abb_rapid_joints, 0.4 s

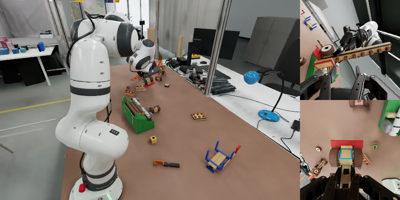R joints 48 16 7 -113 32 160 106, 407 85 259, 13 58 -81, -96 -13 -25, 32. L joints 6 28 -17 -118 -74 82 82, 421 176 276, -43 -90 10, -38 29 88, 53. Camera 53 -936 716, 30 79 -53, 93 -36 0
T_ROB_R: MoveAbsJ [48.4,15.6,7.0,-112.8,31.9,160.0,106.2], vmax, fine, tool0;
T_ROB_R: g_MoveTo 32.2;
T_ROB_L: MoveAbsJ [6.0,28.0,-17.2,-117.8,-73.7,82.1,81.8], vmax, fine, tool0;
T_ROB_L: g_MoveTo 53.4;

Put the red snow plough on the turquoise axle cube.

T_ROB_R: MoveAbsJ [44.8,17.9,10.1,-110.5,47.7,158.8,111.6], vmax, fine, tool0;
T_ROB_R: g_MoveTo 0.0;
T_ROB_L: g_MoveTo 53.0;
